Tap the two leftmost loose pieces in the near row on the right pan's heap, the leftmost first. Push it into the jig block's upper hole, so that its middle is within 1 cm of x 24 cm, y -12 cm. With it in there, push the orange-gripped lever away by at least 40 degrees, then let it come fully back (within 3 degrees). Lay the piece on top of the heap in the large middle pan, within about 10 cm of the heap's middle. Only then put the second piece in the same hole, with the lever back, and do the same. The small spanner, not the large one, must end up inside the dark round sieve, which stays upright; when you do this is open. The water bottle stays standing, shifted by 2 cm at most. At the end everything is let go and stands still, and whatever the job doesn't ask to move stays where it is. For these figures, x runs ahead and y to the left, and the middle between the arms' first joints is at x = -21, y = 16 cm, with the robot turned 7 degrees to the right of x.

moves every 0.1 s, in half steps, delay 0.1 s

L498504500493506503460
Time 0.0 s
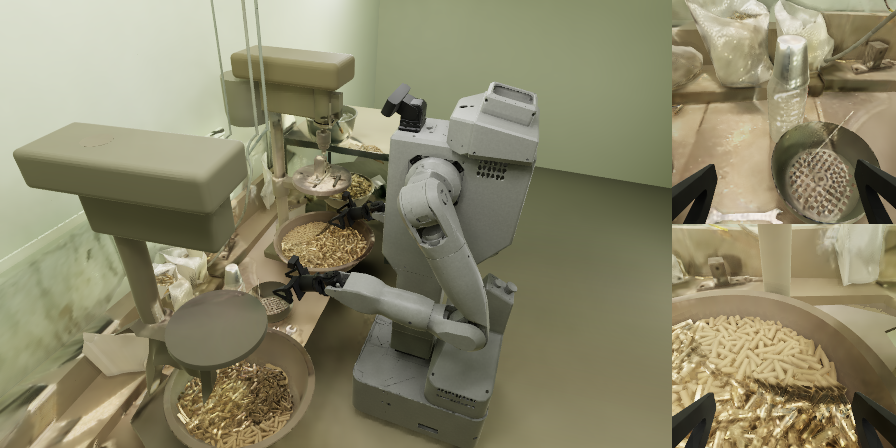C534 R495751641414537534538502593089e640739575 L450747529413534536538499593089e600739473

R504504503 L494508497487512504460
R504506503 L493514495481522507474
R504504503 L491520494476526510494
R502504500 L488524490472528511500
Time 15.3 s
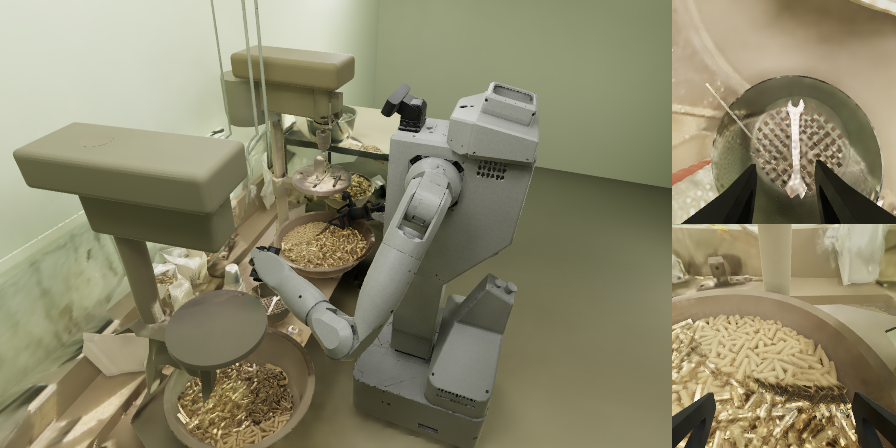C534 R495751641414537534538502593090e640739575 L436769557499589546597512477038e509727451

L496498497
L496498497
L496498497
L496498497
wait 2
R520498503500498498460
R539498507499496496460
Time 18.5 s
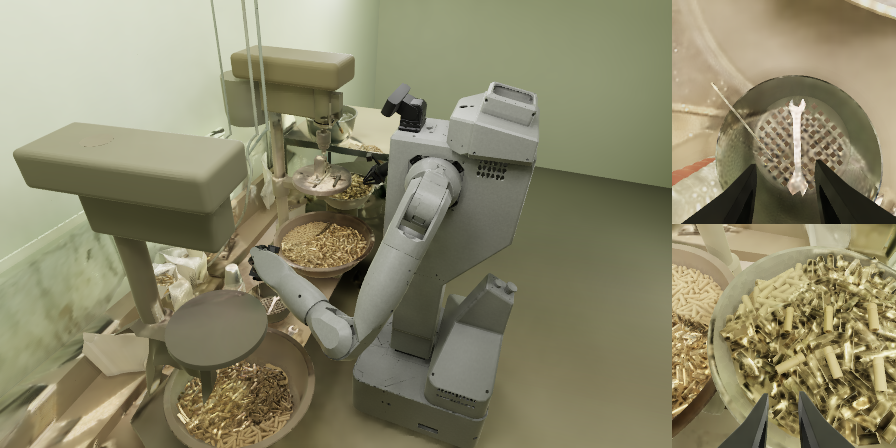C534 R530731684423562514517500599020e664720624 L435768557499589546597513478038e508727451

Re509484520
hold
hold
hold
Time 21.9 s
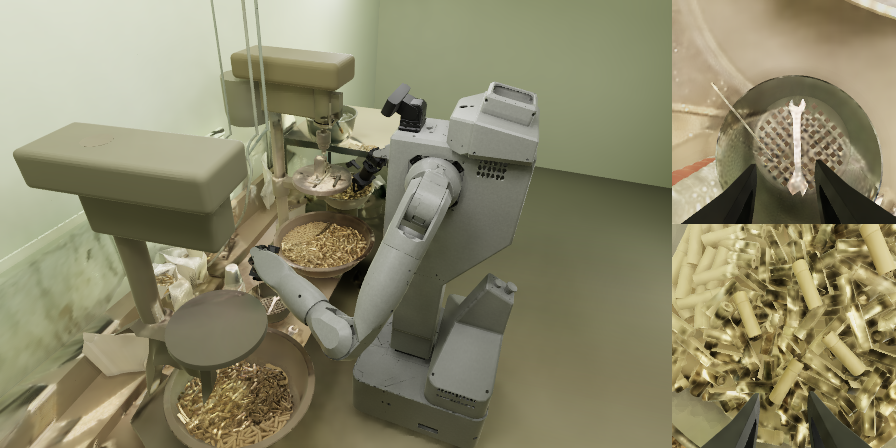C534 R521743685464589528564501577031e648684676 L435768557499589546597513478038e508727451

R492504509e480444535
R497510506
R502516502
R502516502
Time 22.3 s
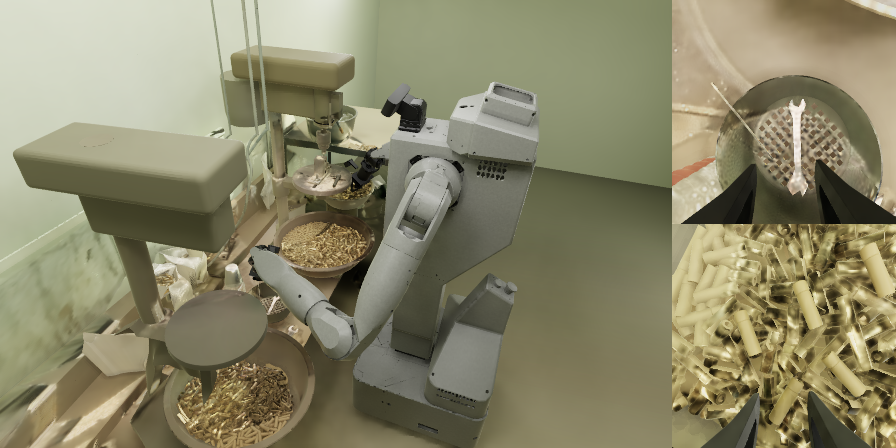C534 R519744687463588530563500577031e645675682 L435768557499589546597513478038e508727451

R498508502e487472516
R498504502e489474514
R501502504
R502500502500500498492
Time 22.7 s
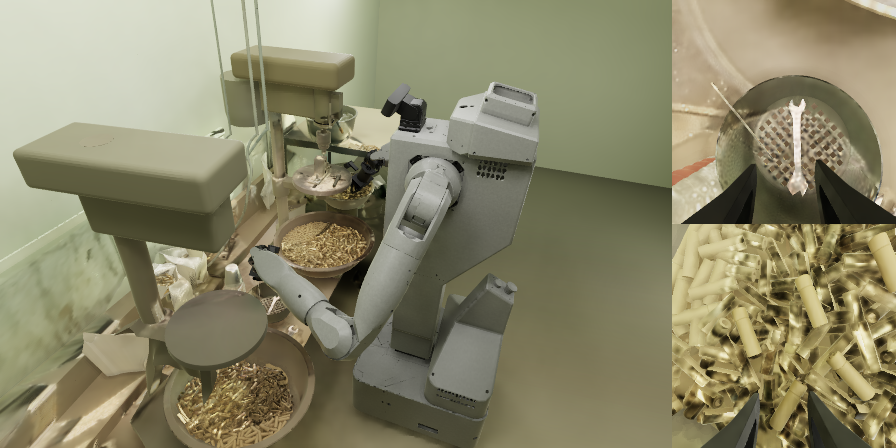C534 R519745687463588530563500577031e644672684 L435768557499589546597513478038e508727451

R502502500500500500492
R500500500500500500484
R502502500500500500486
R502502500500500500489
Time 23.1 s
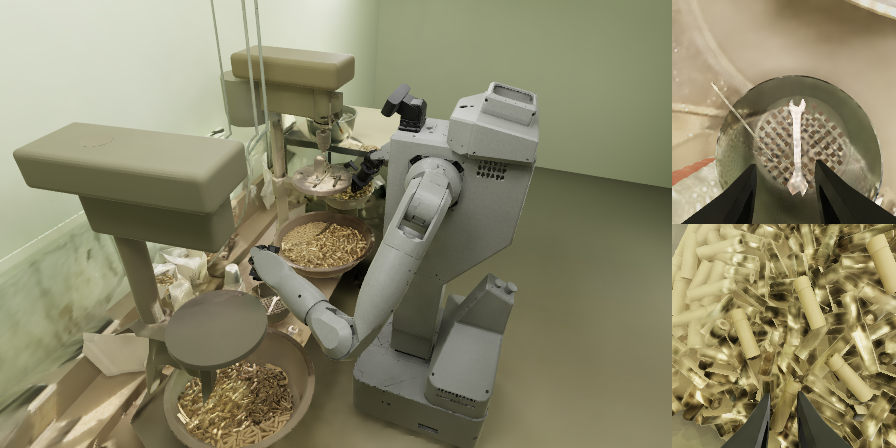C534 R519745687463588530563500577013e643672684 L435768557499589546597513478038e508727451

R500502500500500500493
R500500500500500500495
R500500500500500500495
hold
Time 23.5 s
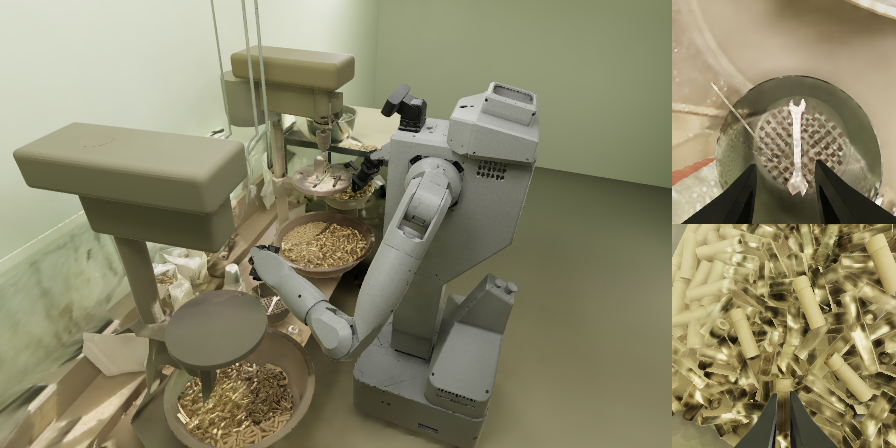C534 R519745687463588530563500577008e644672684 L435768557499589546597513478038e508727451

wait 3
R502496500500492500493
R506494501500484500493
R514498502500476498493
R518504501500470498493
R516510503500478498493e529528473
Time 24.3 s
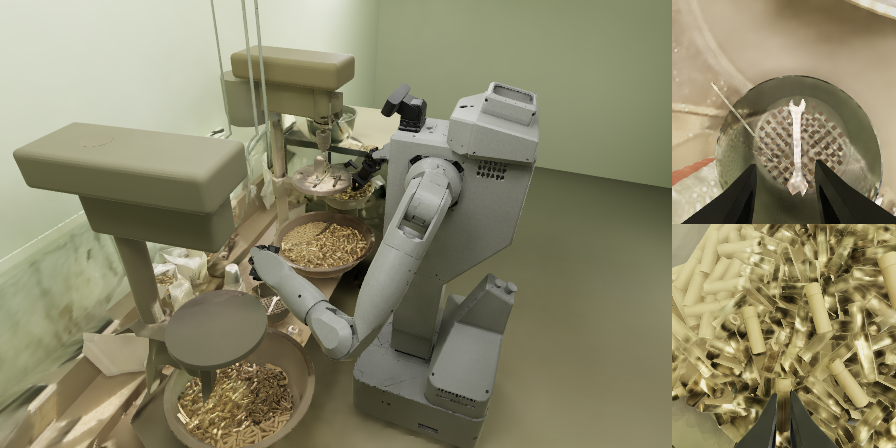C534 R519744687459588524551501586008e647674681 L435768557499589546597513478038e508727451

R514514502498490498493e518528479
R502504500498496502514
R500500502500500500513
R502500502500500500511
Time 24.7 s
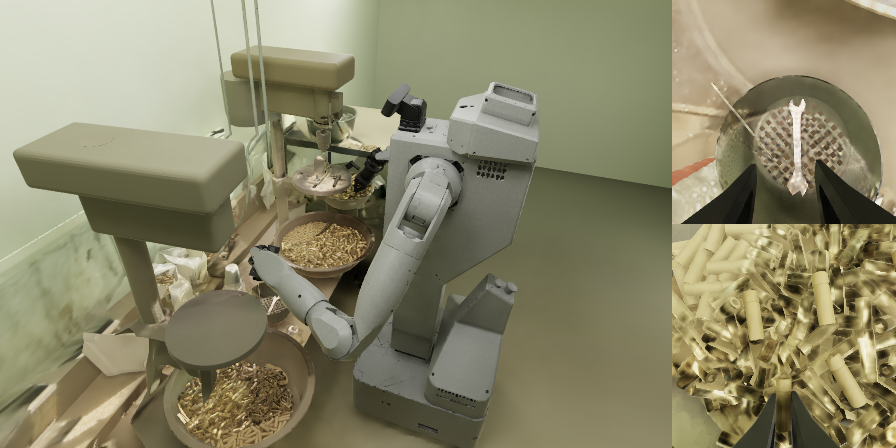C534 R521745687457588521545501589014e651677678 L435768557499589546597513478038e508727451

hold
hold
hold
hold
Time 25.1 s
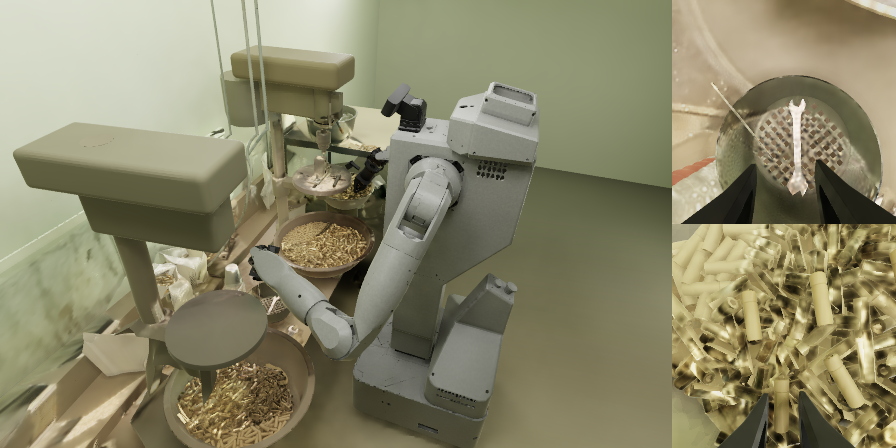C534 R521745688457588521545501589020e651677678 L435768557499589546597513478038e508727451

R500484500502500500500
R502470498504500503500
R505468497509500516500
R514480490512500526500
R525496484511502530500e573572405
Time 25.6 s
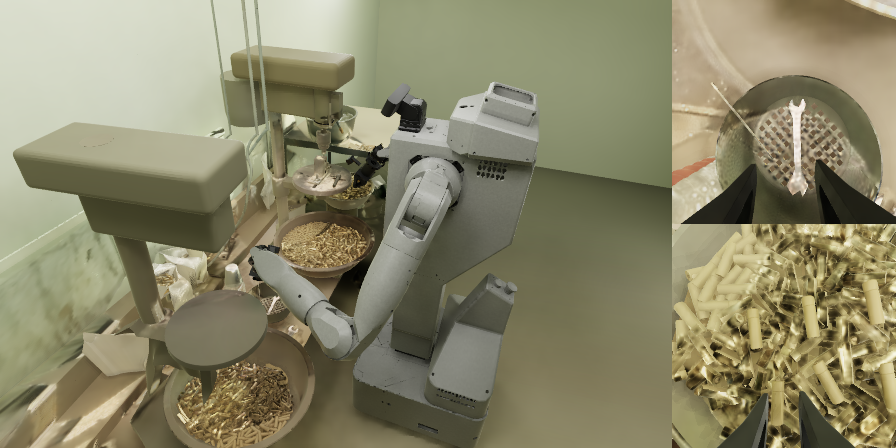C534 R520739688451583525543498590020e655680674 L435768557499589546597513478038e508727451

R527496486511504530500e569576394
R518482491514504535500e564574389
R518476491517502540500e563564385
R517482493517502540500e557558386
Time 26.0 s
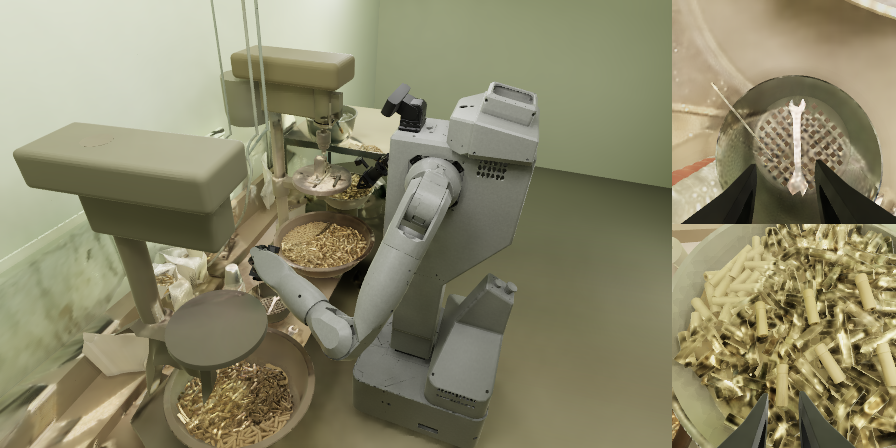C534 R524738686437571531543499590020e666690658 L435768557499589546597513478038e508727451

R519494493516504537500e548554389
R511504498508504524500e523554413
R504514499500502510500e502550441
R493508507
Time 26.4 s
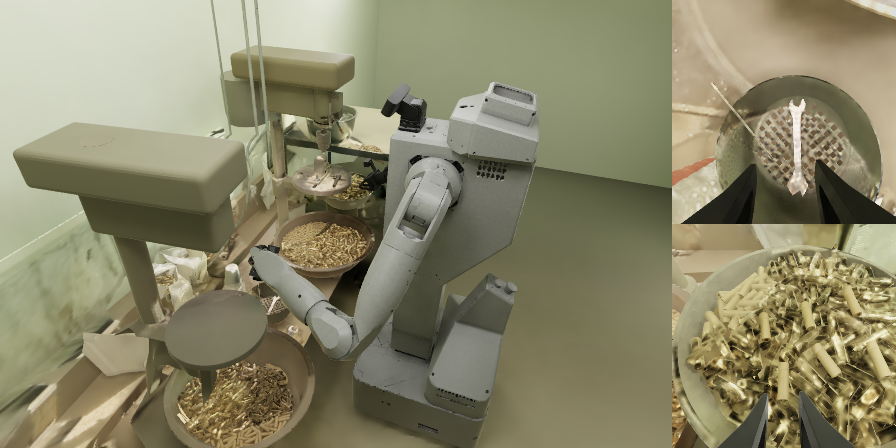C534 R526738684425556536544501590020e673699642 L435768557499589546597513478038e508727451

R490504512
R488506508e484538475
R491508505e484544467
R493500505
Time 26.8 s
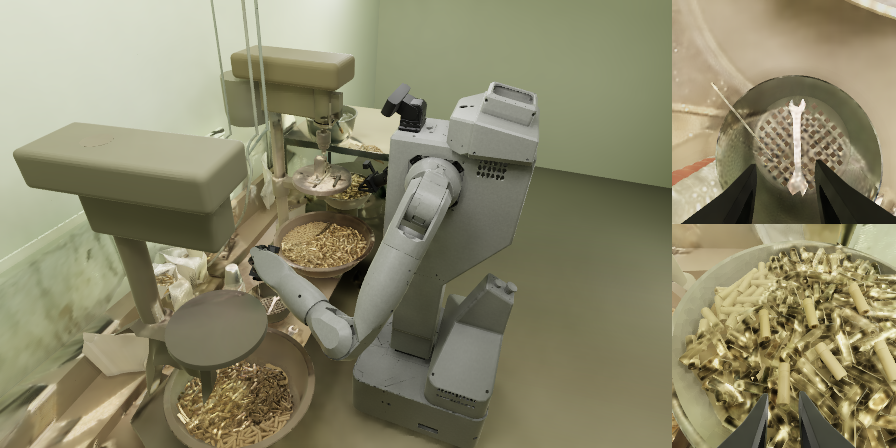C534 R524740686424554536544501590020e671705638 L435768557499589546597513478038e508727451

R497498504
R499498504
R500496502
R498496502
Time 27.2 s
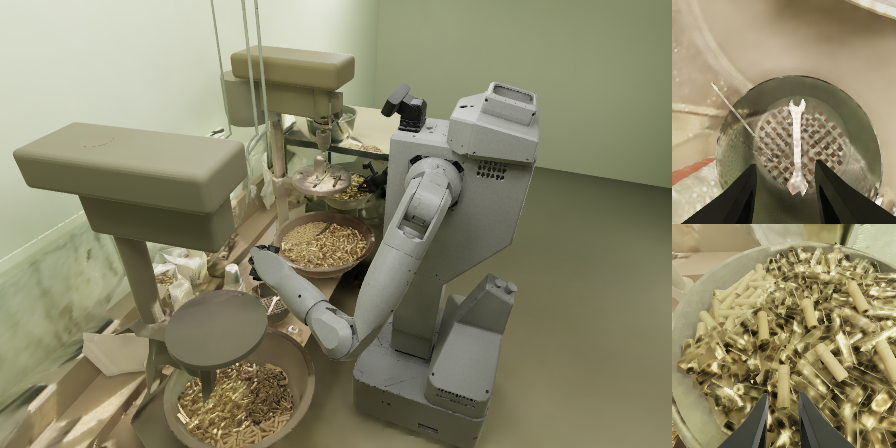C534 R525740685424554537544502590020e670708635 L435768557499589546597513478038e508727451

R498498502
hold
R498506502
R498512502500500498500
R496514501
R494506501500498498500e487526481
R493508503e484532475
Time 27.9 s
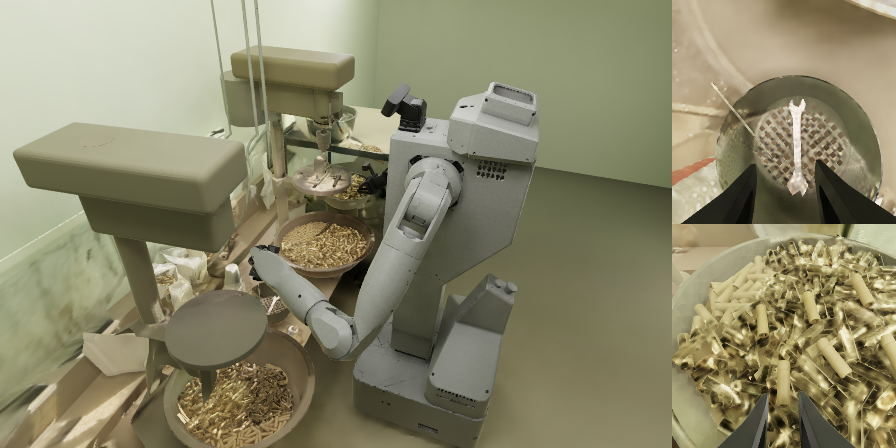C534 R524742685425556536544500590020e669709635 L435768557499589546597513478038e508727451

R491510505
R495512505
R498506500
Re496510489
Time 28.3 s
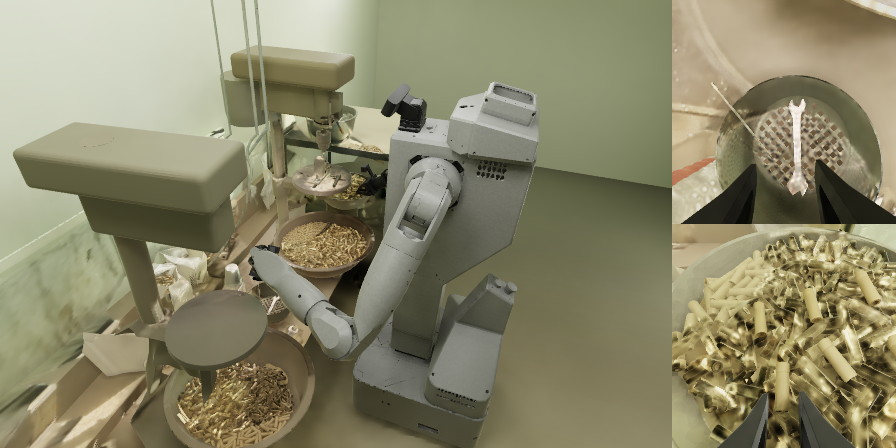C534 R524744686425556536544500590020e667713632 L435768557499589546597513478038e508727451

R498500500500500500492e495510491
R496498499500502502492
R498500502500502500489
R500500500500500500491
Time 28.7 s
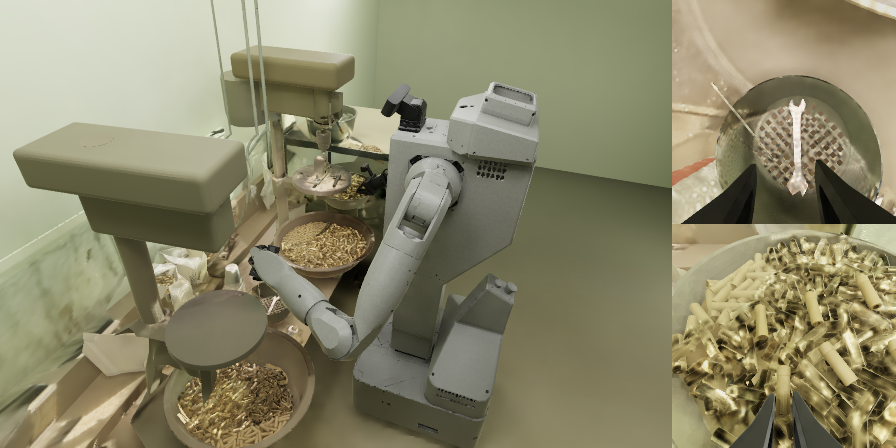C534 R523744686425556536543500590010e667713632 L435768557499589546597513478038e508727451

R500500500500500500493
R500500500500500500495
R500500500500500500495
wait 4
R504478499
R507456497
R504422487495496505493
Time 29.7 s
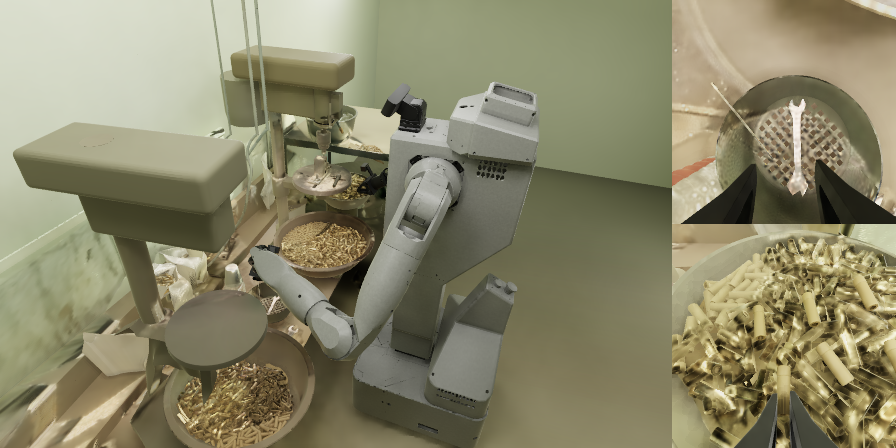C534 R523742687425556537544500590008e667714631 L435768557499589546597513478038e508727451

R503408472488492508493e504502487
R498398463483490513493e502506488
R495400459479488515493
R491396458481486515493
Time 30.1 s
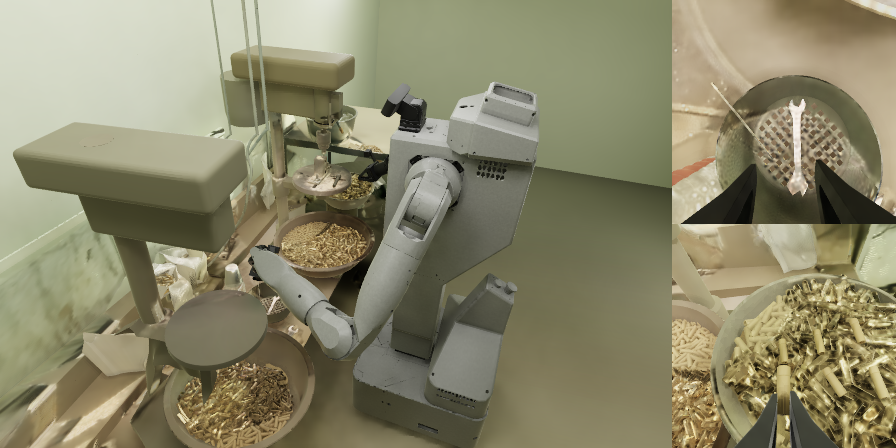C534 R524723682420554527539511592008e667714630 L435768557499589546597513478038e508727451

R489394459483488515493
R483400446481488515493e492496523
R480404440483490515493e493488531
R476416427490490512493
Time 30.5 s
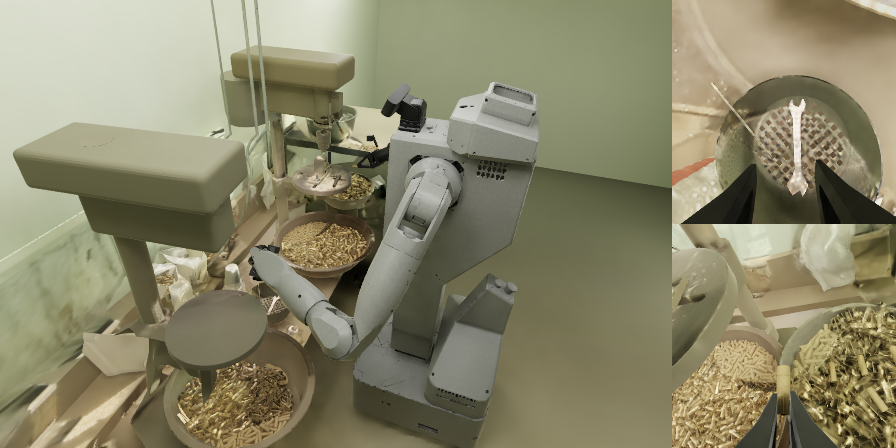C534 R522701671413547512528530591008e664716632 L435768557499589546597513478038e508727451

R472422418490490512493
R471438420492494513493e488492532
R473454432494496511493e503470543
R478474431497494504493
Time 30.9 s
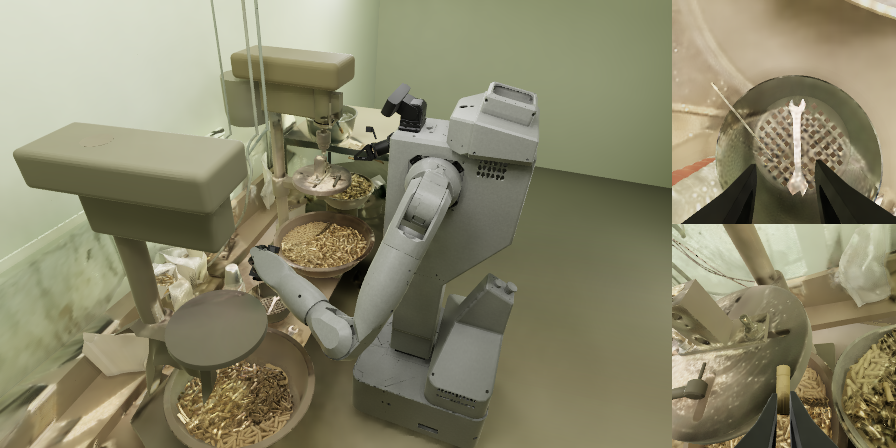C534 R517688658409540507523538590008e662716636 L435768557499589546597513478038e508727451

R485484457
R485474459499498506493e499472538
R479474448497500506493e493470550
R476478427497496504493
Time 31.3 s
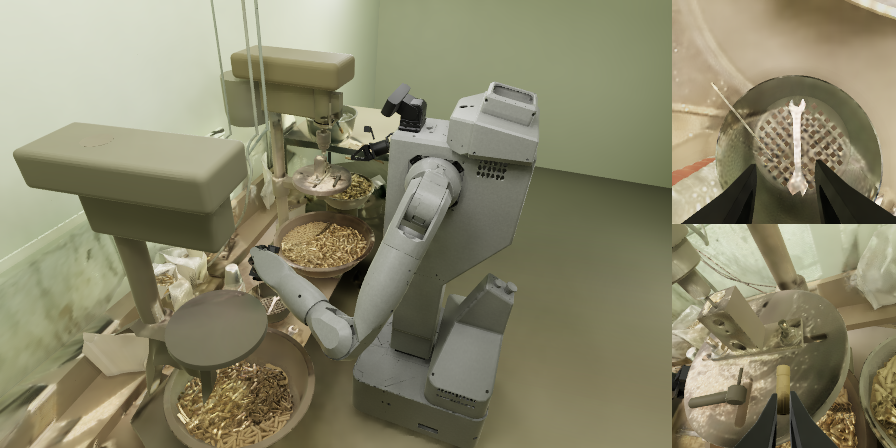C534 R514685649408538506522540589008e661712642 L435768557499589546597513478038e508727451

R484480451499494506493
R483476460499498506493
R478480453497500504493e464494544
R474470441497496508493e455494551
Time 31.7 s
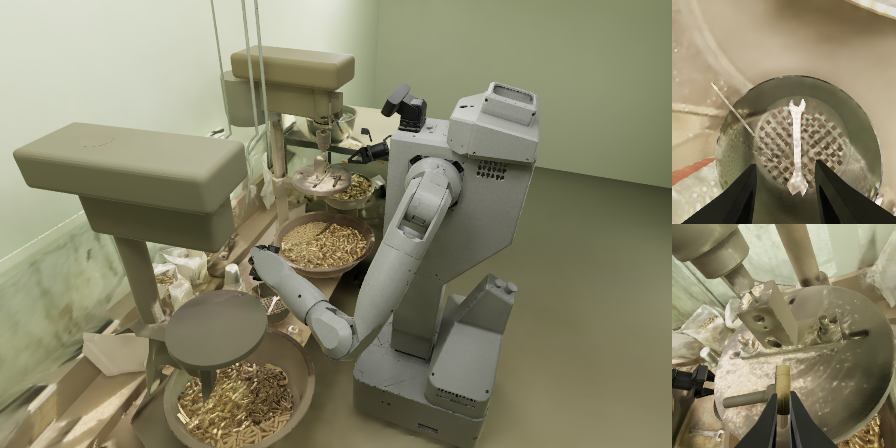C534 R510683638407537503520543588008e657711648 L435768557499589546597513478038e508727451

R483472460501496506493
R476492488
R469502505
R468504509502500502493
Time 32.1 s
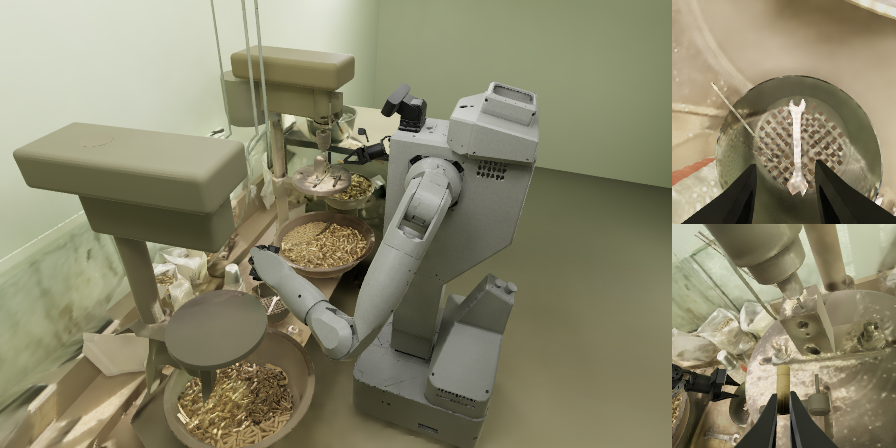C534 R505680631406534501517544588008e650710655 L435768557499589546597513478038e508727451

R477500506
R483502507
R486502508
R486502510
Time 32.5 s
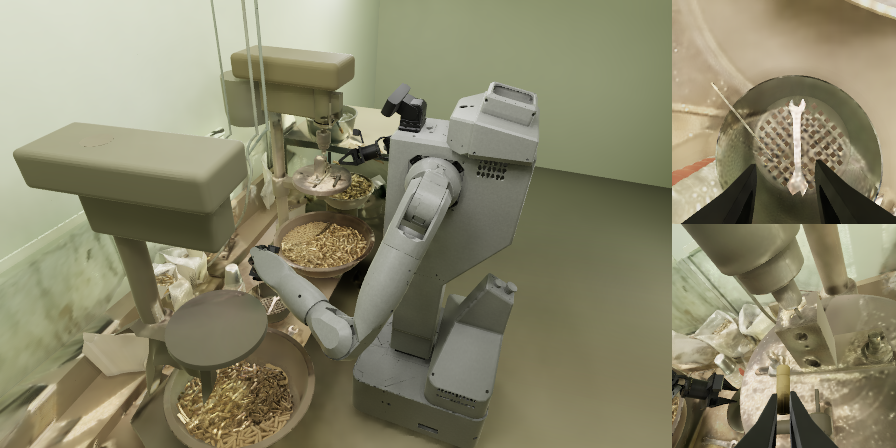C534 R501681633406534501517544588008e646710659 L435768557499589546597513478038e508727451

R487504506
R486502508
R488502508
R493502505
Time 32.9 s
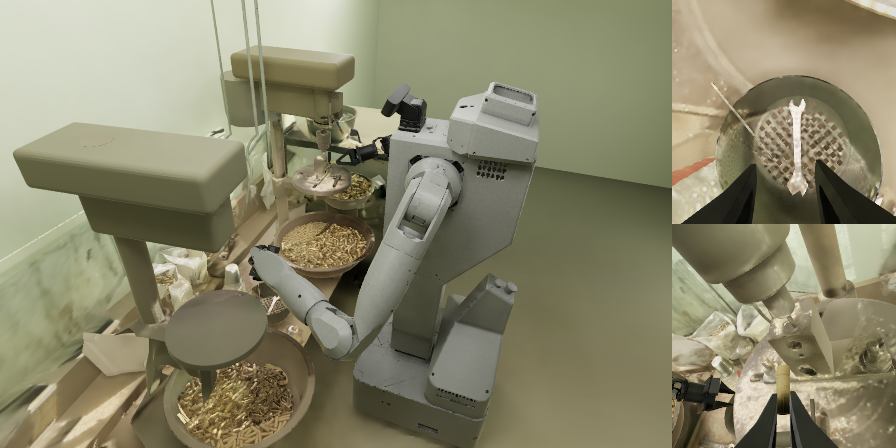C534 R499682634406534501517544588008e644710660 L435768557499589546597513478038e508727451

hold
hold
hold
R491498506498502500493
R482500511
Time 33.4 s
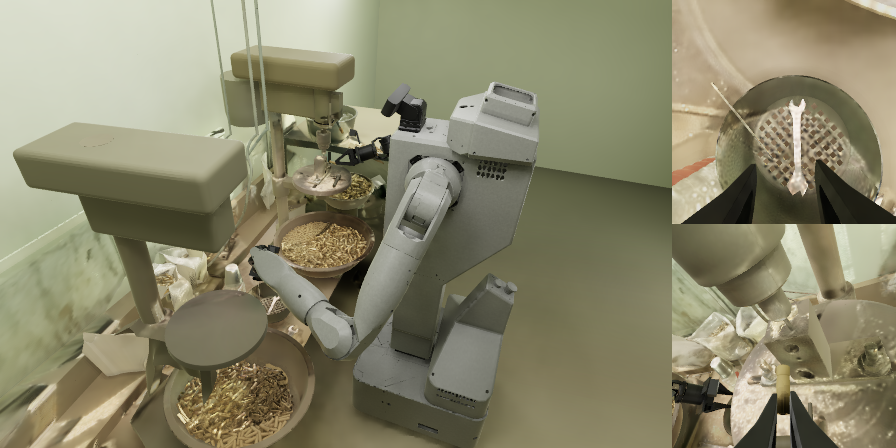C534 R498682634406534501517544588008e644710661 L435768557499589546597513478038e508727451

R486498512
R490500508
R493504505
R491504503
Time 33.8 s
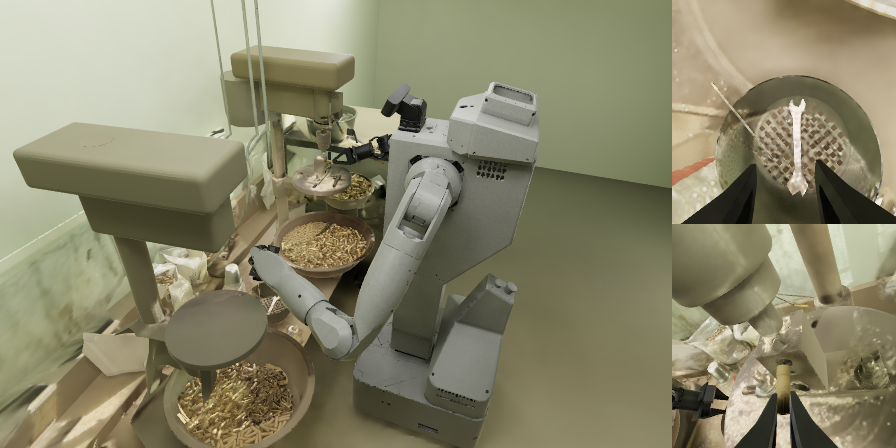C534 R495682636406534502518544588008e641710663 L435768557499589546597513478038e508727451

R491502505
R491500503
R493500503e491490515
R495502503e496490513
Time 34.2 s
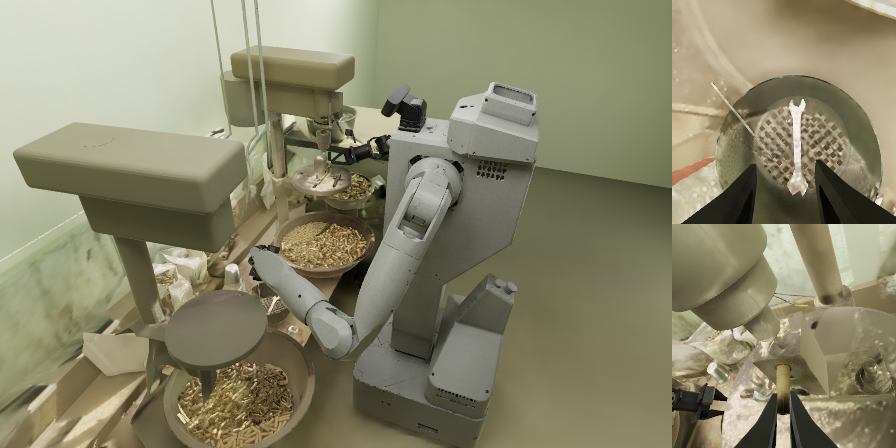C534 R494683637406534502518544588008e640709663 L435768557499589546597513478038e508727451

R497504504
R497506504
R497508504
R493506505
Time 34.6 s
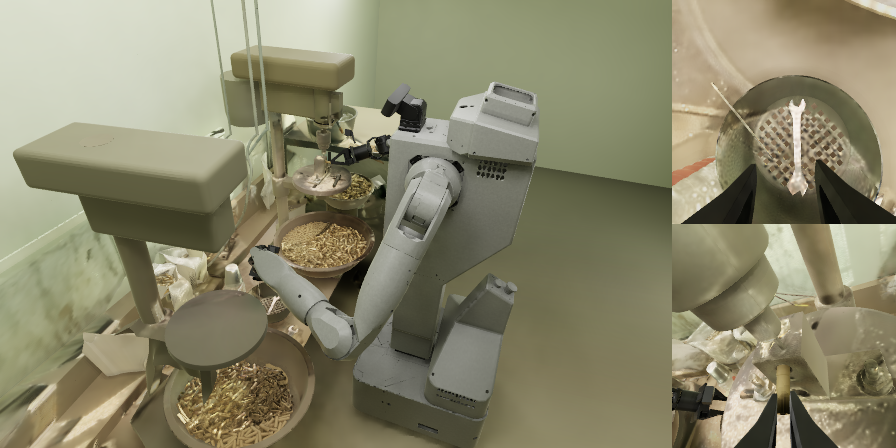C534 R494683637406534502517544588008e640708665 L435768557499589546597513478038e508727451

R493502505
R496502501
hold
hold
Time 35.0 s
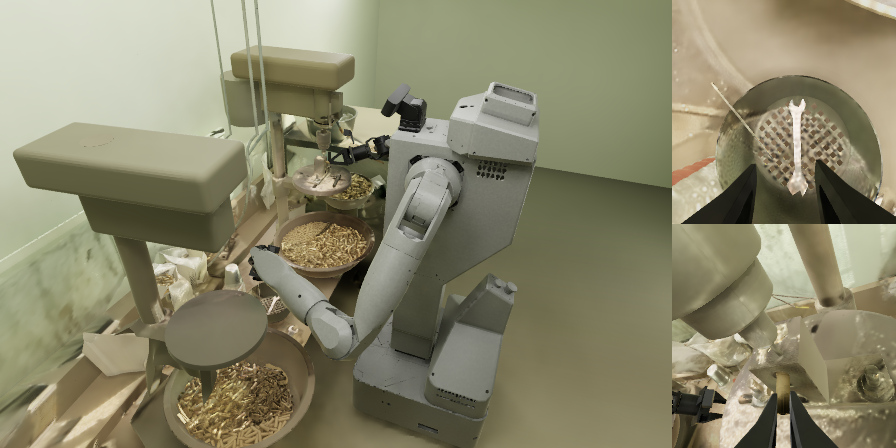C534 R492683637406533502517545588008e639708665 L435768557499589546597513478038e508727451

hold
R496498499498502489493
R494496499495502483493
R489492502497498481493
R485490503497498483493e461448558
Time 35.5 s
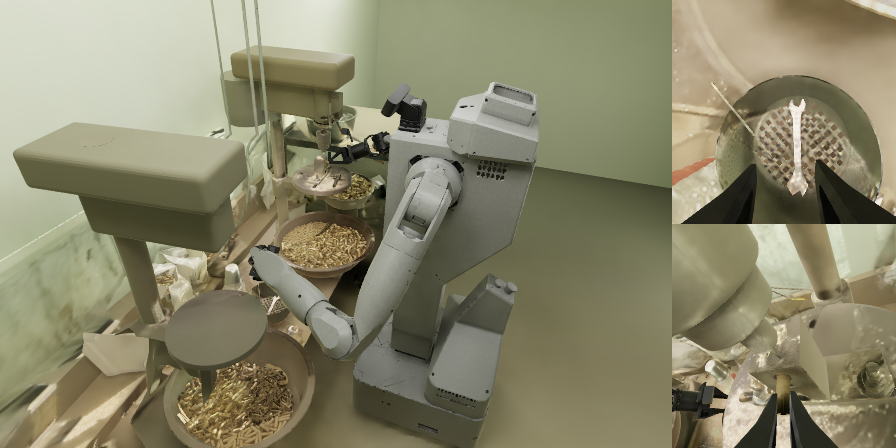C534 R492683637409540502522546586008e635706669 L435768557499589546597513478038e508727451

R487494504498498487493e476440555
R489494506501498492493
R489496506499500494493
R487496502497500493493e487438540
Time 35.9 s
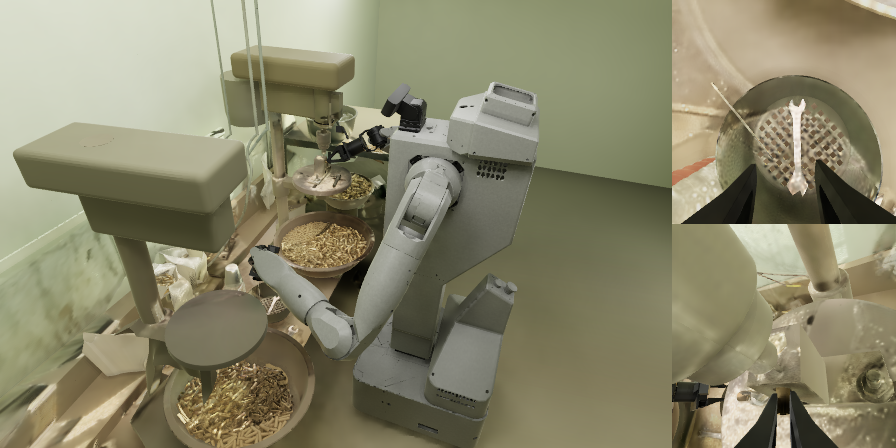C534 R490682638413549500525544586008e629697678 L435768557499589546597513478038e508727451

R491496503e496442536
R495496503e502456525
R497498504500498502521
R497500504500500502521
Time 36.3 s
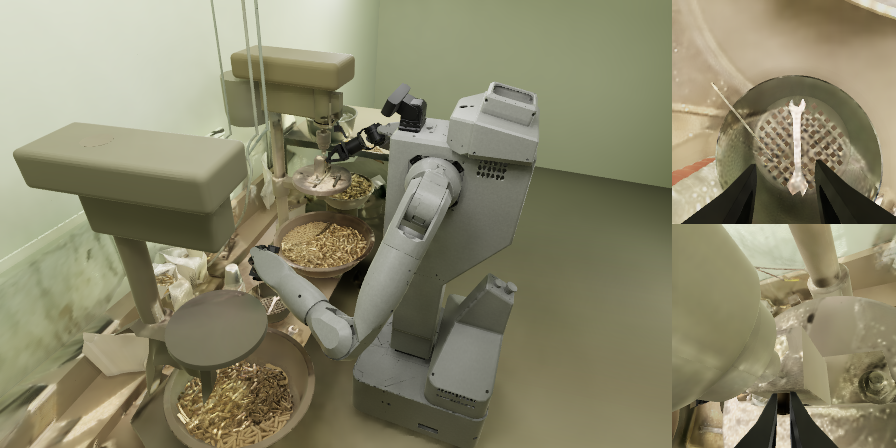C534 R489682637414551499526544586010e628690683 L435768557499589546597513478038e508727451

R497500504500500502517
R498502510
R499502508
R499502506
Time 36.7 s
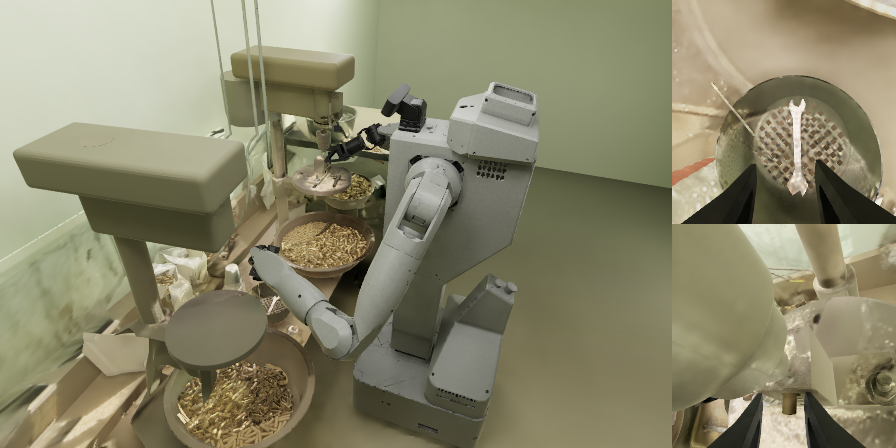C534 R489682637414550498524545586027e628690682 L435768557499589546597513478038e508727451

R499502506
R499502506
R499500506
R499500506
R499502506
R499500506
R499502506
R499500506
R499502506
R499502506
R499500504
R499500506
R499500506
R499500504
R518500499500502500492
R538500492500502500492
R560494482496498501485e565498475
R577490465488492500488e581512455
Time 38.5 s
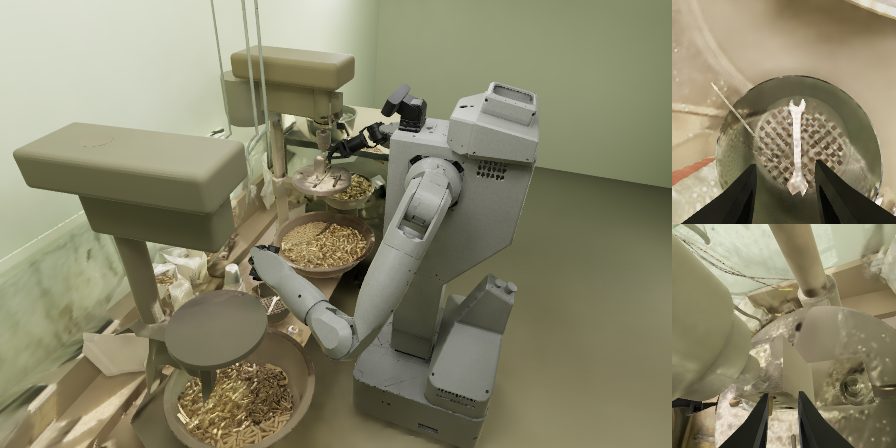C534 R492681641413549503528543586016e632691681 L435768557499589546597513478038e508727451

R576486473488494500491e582516451
R568462508477494504500e582536435
R561440537466492510500e575542430
R551424566461494513500e564538438
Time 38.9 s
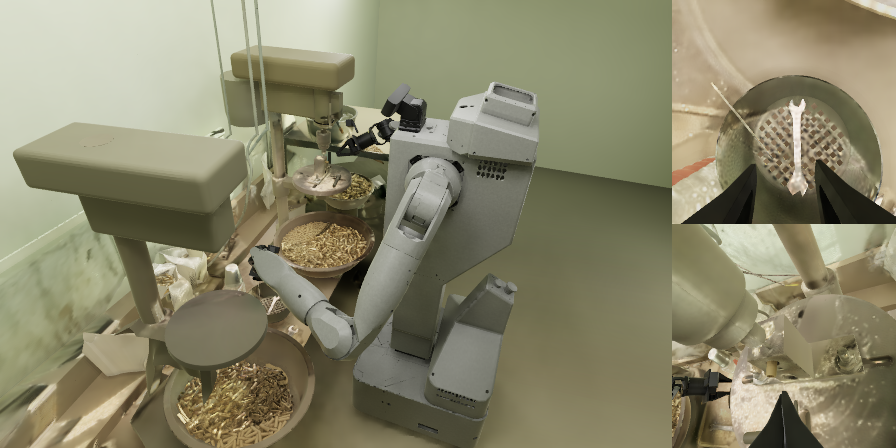C534 R500675642412547498525550583000e642693675 L435768557499589546597513478038e508727451

R543424581459494513500e546522455
R508444560470496511500
R474468534483496505500
R450490505493492503500e479440553
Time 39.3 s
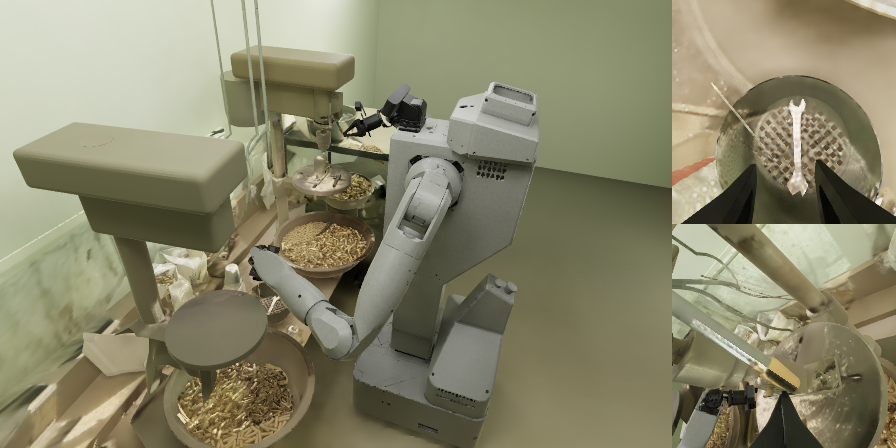C534 R505663658408538488520570569000e648696669 L435768557499589546597513478038e508727451

R440496508500494502500
R439504514
R445496511
R467490500
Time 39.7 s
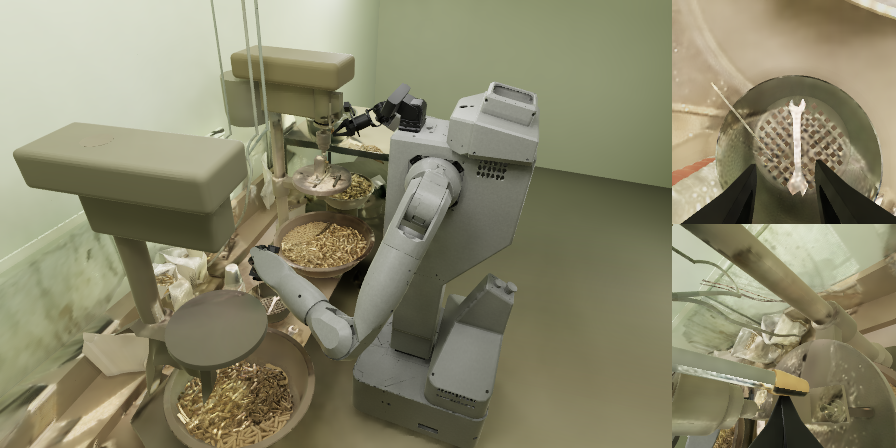C534 R494664662409538485518571568000e644686678 L435768557499589546597513478038e508727451

R472486499e472482521
R468486498e470482521
R467480502
R476478498
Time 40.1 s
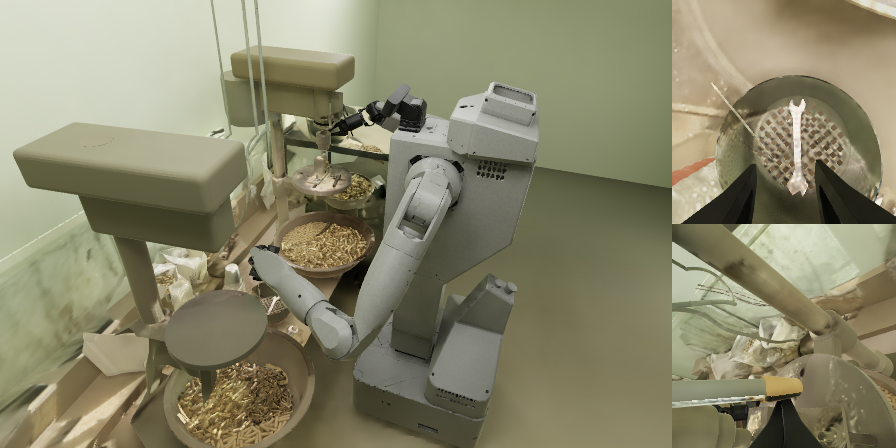C534 R487665665409538485519571568000e639682682 L435768557499589546597513478038e508727451

R481480495
R483480495
R483480493e480496511
R485480493e478502508
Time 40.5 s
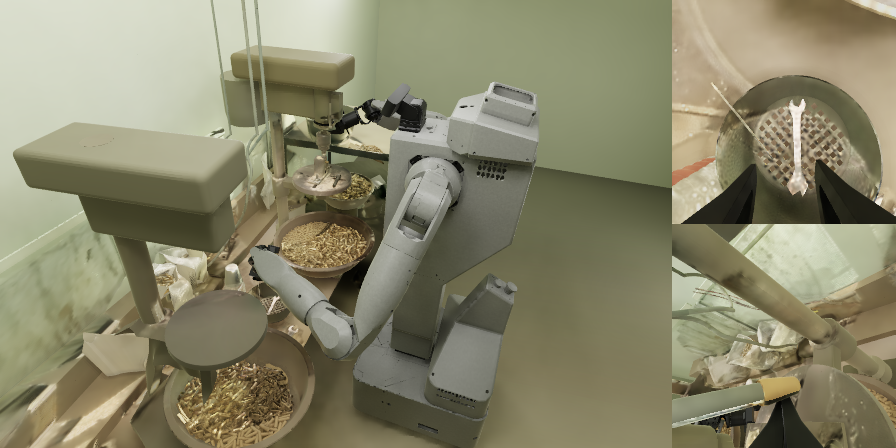C534 R484664666409539485519570569000e636677686 L435768557499589546597513478038e508727451

R485474491
R487478492
R489482492
R494484489
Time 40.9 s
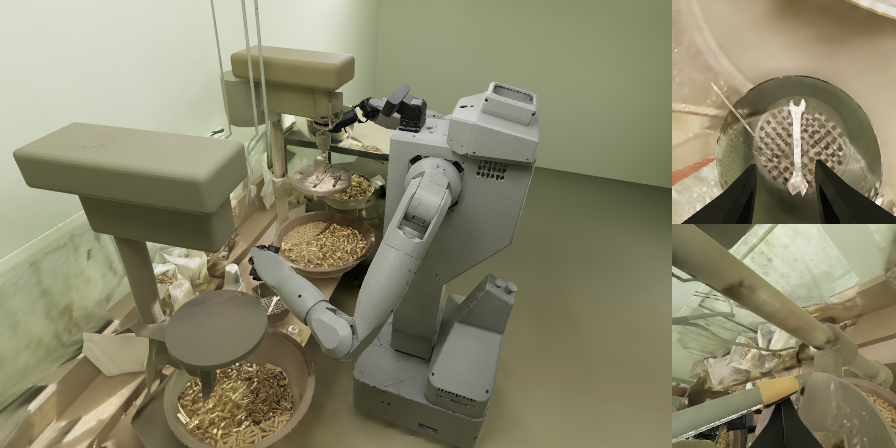C534 R481663668409539485519570569000e633676687 L435768557499589546597513478038e508727451

R498486487e492510501
R498486486e492512499
R499482484
R501486484
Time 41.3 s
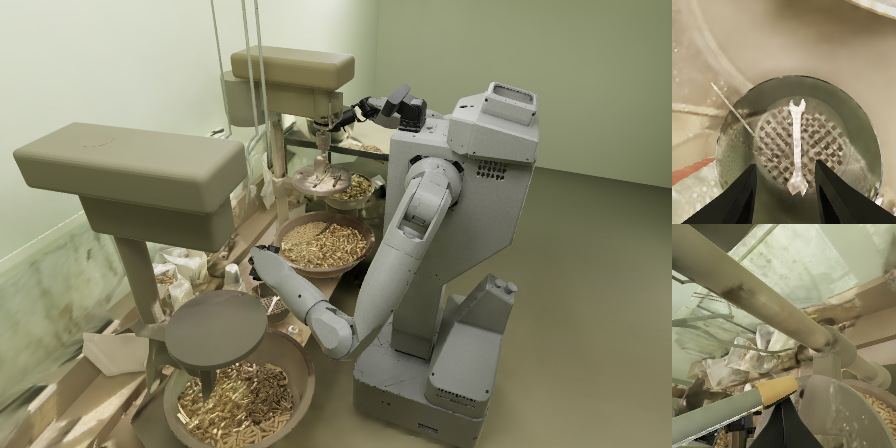C534 R480663668409539486520570569000e632676687 L435768557499589546597513478038e508727451

R500488486
R500492490
R499494492
R501496494
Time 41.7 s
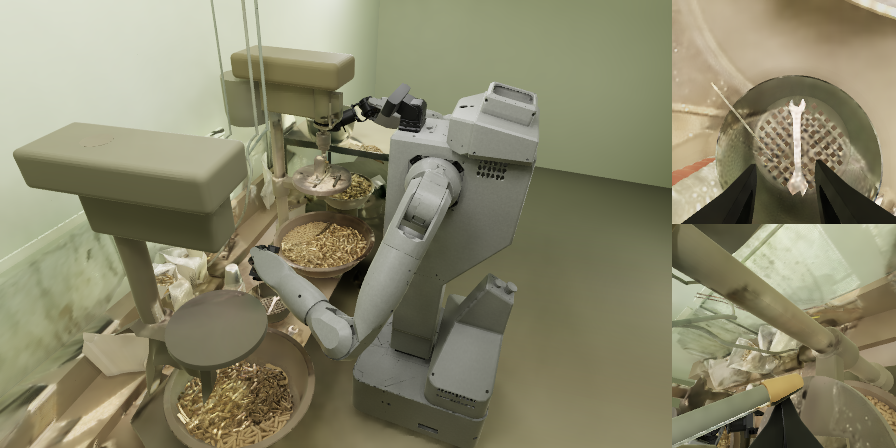C534 R480662667409538486518570569000e632676687 L435768557499589546597513478038e508727451

R501498496
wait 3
R520508489
R540516483
R555520477
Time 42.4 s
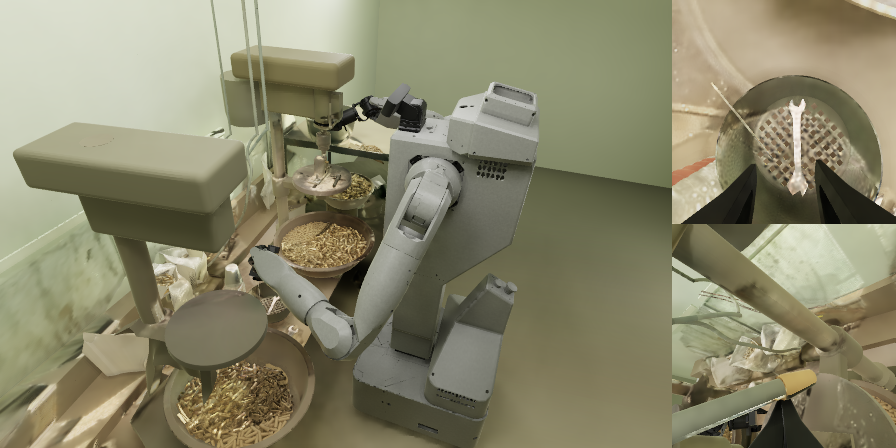C534 R483660665408537484516570570000e633679686 L435768557499589546597513478038e508727451

R559530478
R561520478e532572447
R561512478e533558449
R564506481
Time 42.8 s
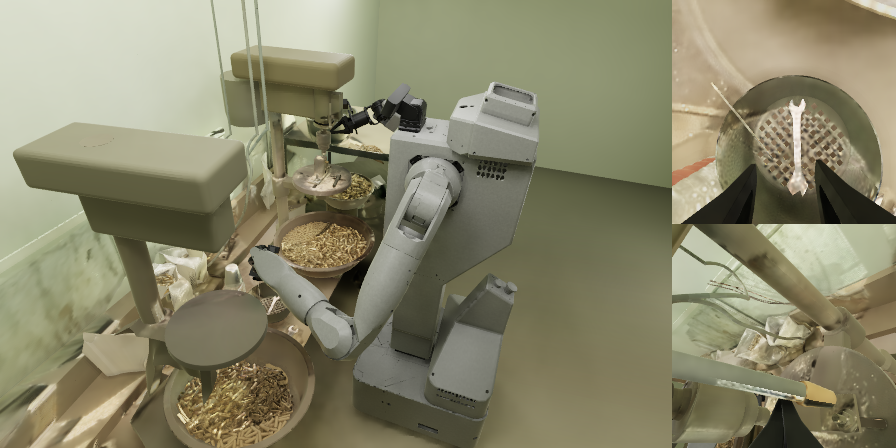C534 R494661659408536484515570570000e640692677 L435768557499589546597513478038e508727451

R555508487
R542514493499502496500e564468483
R530540479509506494526e558470482
R530558457519506495526e552494469
